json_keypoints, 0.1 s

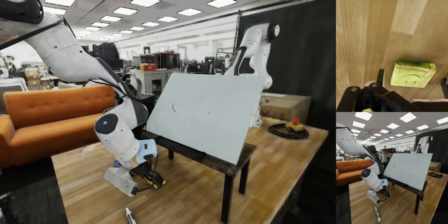R 586 -85 21, 47 -1 -88, 1 100 0, 89. Camera 196 -484 481, 75 60 -29, 62 -79 -2
{"arm": {"points": [529.9, -84.4, 127.2, 585.3, -139.8, 21.2, 586.4, -30.8, 20.9]}}

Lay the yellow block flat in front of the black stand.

{"arm": {"points": [533.7, -84.6, 120.0, 588.6, -140.3, 13.9, 591.7, -31.4, 14.2]}}
